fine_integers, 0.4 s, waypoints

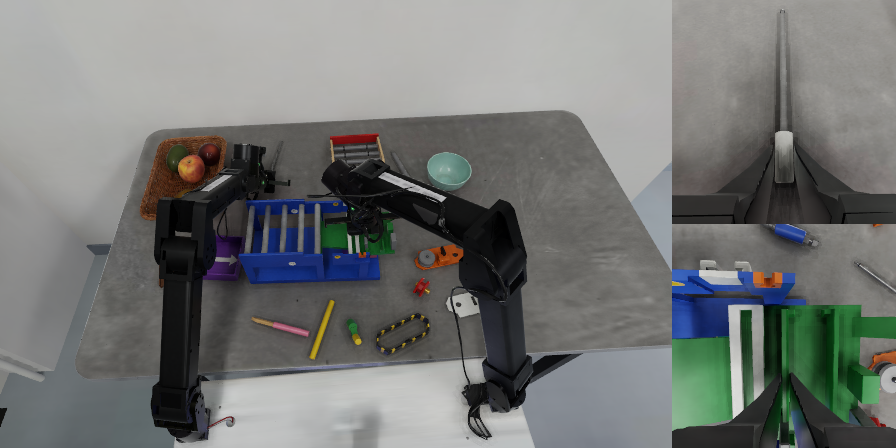R 360 -75 107, 25 -9 -96, -4 -100 9, 5. L 617 173 18, 66 -16 -74, -24 -97 0, 14. Camera -134 23 865, 57 -4 -82, -8 -100 -1
36043,-7549,10738,30261,-505,3839,512,61738,17335,1767,28253,-3402,11016,1351

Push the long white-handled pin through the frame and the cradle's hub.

36114,-6666,10660,30225,-672,3833,0,61734,17336,1767,28253,-3402,11013,0
